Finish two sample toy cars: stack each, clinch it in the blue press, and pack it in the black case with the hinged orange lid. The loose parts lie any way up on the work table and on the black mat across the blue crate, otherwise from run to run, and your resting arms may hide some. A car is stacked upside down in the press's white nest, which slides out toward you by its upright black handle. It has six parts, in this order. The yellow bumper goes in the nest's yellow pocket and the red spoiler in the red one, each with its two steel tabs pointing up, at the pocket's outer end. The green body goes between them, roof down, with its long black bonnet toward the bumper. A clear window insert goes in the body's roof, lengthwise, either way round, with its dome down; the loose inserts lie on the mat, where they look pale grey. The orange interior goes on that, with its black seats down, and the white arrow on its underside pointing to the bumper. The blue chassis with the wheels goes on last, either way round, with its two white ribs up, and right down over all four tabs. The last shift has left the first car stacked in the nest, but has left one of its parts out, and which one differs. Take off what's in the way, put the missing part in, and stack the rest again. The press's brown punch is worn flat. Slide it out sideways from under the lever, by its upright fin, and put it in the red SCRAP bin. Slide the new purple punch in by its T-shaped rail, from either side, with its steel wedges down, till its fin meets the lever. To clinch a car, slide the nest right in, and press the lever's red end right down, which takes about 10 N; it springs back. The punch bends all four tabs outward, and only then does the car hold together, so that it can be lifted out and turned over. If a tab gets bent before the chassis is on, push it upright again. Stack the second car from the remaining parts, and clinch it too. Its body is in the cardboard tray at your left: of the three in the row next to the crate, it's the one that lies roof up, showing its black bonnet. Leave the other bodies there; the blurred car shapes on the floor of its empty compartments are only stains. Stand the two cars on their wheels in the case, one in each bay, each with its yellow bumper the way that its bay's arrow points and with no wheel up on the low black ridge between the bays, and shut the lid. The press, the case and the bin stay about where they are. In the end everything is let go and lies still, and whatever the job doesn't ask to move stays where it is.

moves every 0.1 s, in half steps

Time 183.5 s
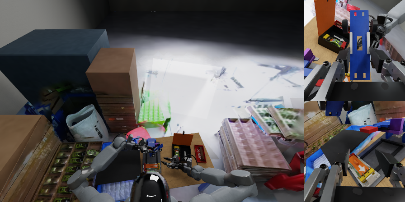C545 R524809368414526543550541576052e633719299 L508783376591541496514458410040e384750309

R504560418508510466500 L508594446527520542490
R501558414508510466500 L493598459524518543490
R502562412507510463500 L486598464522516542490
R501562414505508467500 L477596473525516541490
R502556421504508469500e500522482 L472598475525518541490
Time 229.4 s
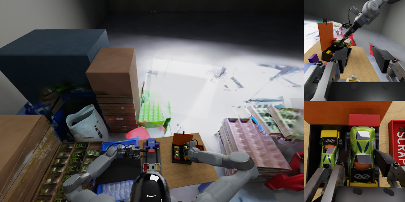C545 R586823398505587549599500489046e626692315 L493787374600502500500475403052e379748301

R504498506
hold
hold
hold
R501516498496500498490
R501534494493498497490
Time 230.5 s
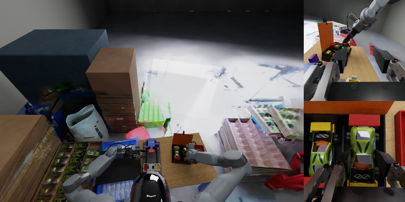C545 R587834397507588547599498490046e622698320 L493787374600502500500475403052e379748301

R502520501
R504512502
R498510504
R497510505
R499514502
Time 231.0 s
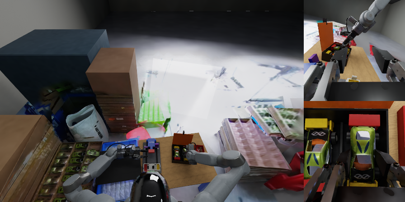C545 R587837397507588547599498489046e622700321 L493787374600502500500475403052e379748301

R499514502
R499512502
R500506504
R499504502
hold
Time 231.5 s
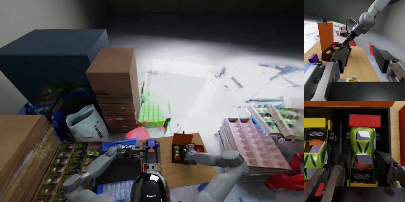C545 R587839398507588548599498489046e621701322 L493787374600502500500475403052e379748301

hold
R499504497
R499504497
R499502497
R499502497
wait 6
R499502497500500500514
R501502498500500500506
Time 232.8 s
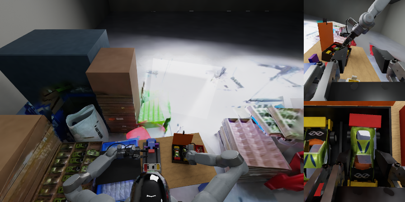C545 R587839397507588547599498489051e621701322 L493787374600502500500475403052e379748301

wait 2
R501498503
R501498503
R501498503
R502476496
R500454491
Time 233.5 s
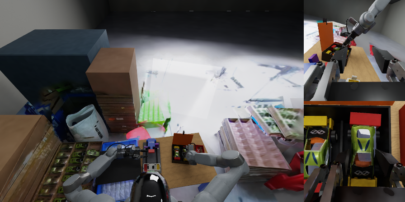C545 R587837396507588547599498489052e622700320 L493787374600502500500475403052e379748301

R497422488
R494402484
R488388506504500502491e538468436
R483382525503500504491e531478446
R481378544505502504493
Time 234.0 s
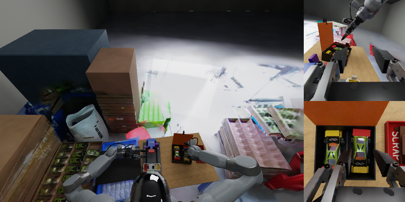C545 R585812396507588547599498489044e629691309 L493787374600502500500475403052e379748301

R480378555505502503500
R481386558
R480388564504500500500e495480502
R483392572506500501500e490484511
R482400574505500503500
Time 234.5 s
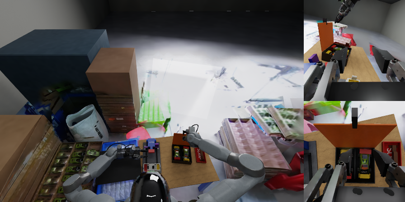C545 R580786410505588548599500490042e628685309 L493787374600502500500475403052e379748301

R489422568
R494442564
R499474548
R500492542
R500500522
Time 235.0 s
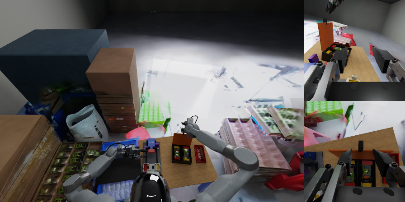C545 R578777423505587549599500489042e623681315 L493787374600502500500475403052e379748301

R503500508
R501496503
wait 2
R500516509504502500500
R498536517507502499500
R498546517
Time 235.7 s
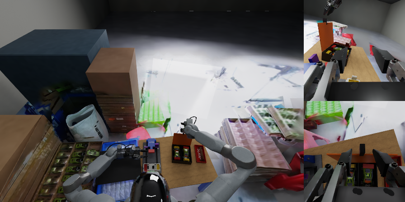C545 R577781425506585552599500489042e622683318 L493787374600502500500475403052e379748301

R502542519
R506530520
R507524517
R507518512
R506514512
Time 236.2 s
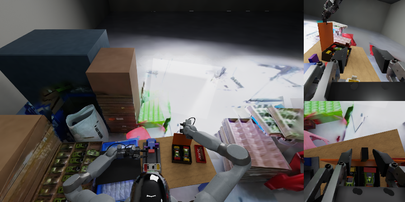C545 R577788429506586552599500489042e619685322 L493787374600502500500475403052e379748301

R504508506502500501467
R503500504502500501467
R504498502500502500477
R500500500500500500494
hold
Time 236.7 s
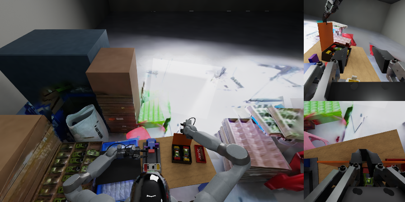C545 R578789429506585552599500488012e619686322 L493787374600502500500475403052e379748301

hold
hold
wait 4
R495496478
R494492457502500501500
R490494438504500500500
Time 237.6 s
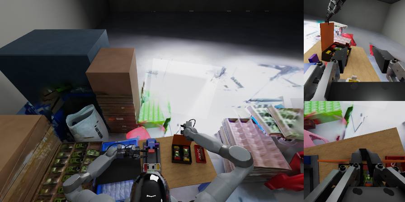C545 R578788424506584553599500488012e622686318 L493787374600502500500475403052e379748301

R490498429
R489502435
R488508437503500499500e530520461
R488512432e532528458
R487516434502498501505
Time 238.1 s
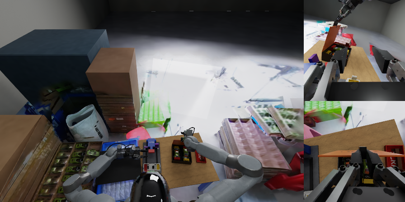C545 R576789408507583556599499488013e629689308 L493787374600502500500475403052e379748301

R488522437
R488528432502500501500
R490530438
R488538437500500500500
R490544438503500499500
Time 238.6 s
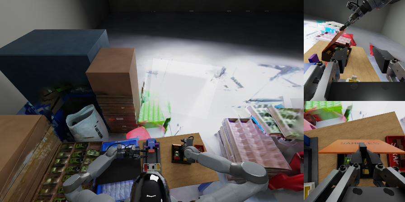C545 R574795395508580560599500488012e633693301 L493787374600502500500475403052e379748301

R490546438
R490554442499498502500e510530485
R492556447e507534490
R492558447500500500500
R494558457
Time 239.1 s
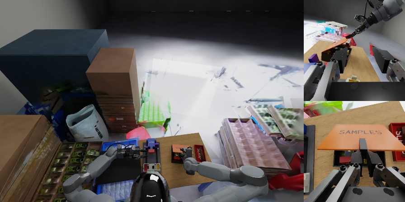C545 R573807382507578562599500488012e635700299 L493787374600502500500475403052e379748301

R496566458500500500500
R497560465
R499558470501500498500
R500556478
R501550480e495530511
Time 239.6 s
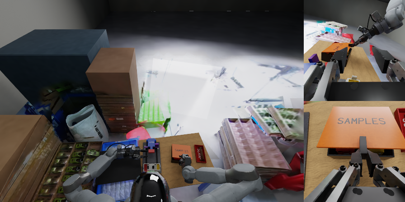C545 R571821375507577563599500488012e632705304 L493787374600502500500475403052e379748301

R502542487500500500500e496528505
R502534492
R503530493
R504518497
R504516497501500498500
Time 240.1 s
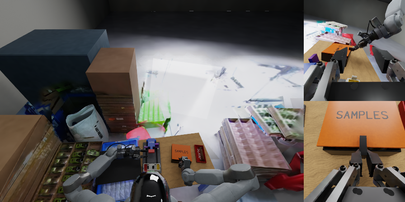C545 R571827374507577563599501488012e631709306 L493787374600502500500475403052e379748301

R504518497
R504518497
R504514500
R504514500
R504516497
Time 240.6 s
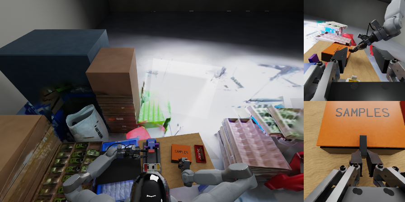C545 R571830373507577564599501488012e630711307 L493787374600502500500475403052e379748301

R503512499
R503508499
R504504500
R504502500
R504502500
R504502500
R504502500
R504502500
hold
R503502499503500499538
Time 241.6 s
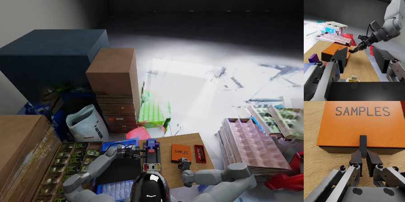C545 R571831373507576564599501489017e630711308 L493787374600502500500475403052e379748301

R502502501503500499538
R503502499500500500528
R504498502500500500509
R504498502
R504498502
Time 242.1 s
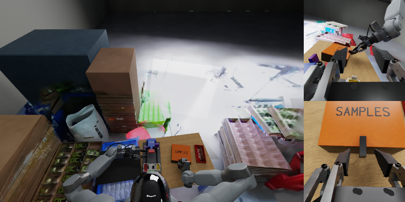C545 R571831373506576564599501489049e630711307 L493787374600502500500475403052e379748301

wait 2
R501484489
R498470477
R491446463
R491428454
R490414457
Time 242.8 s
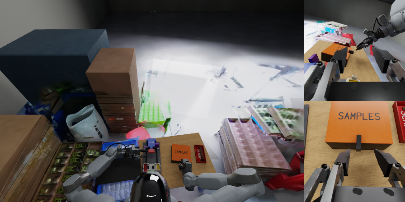C545 R572819365508576564599500489049e635707298 L493787374600502500500475403052e379748301

R487408463
R488420474
R488438479e516498439
R494454486e510502452
R494462490
